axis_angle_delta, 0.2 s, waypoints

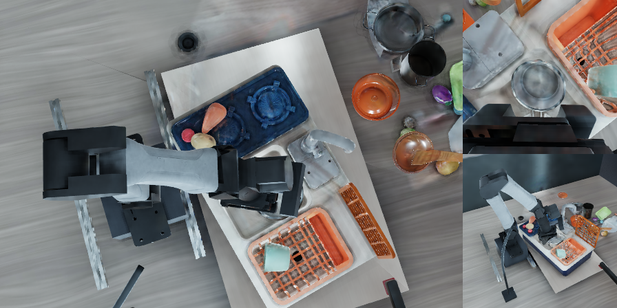R 177 -54 70, 26 -15 -95, -46 -89 1, 30. Camera 126 -181 1525, 4 13 -99, 95 -30 0

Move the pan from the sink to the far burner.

position: 0.2 0.1 -0.1; rotation: 0.22 -0.26 0.94 1.2; gripper: 3.1
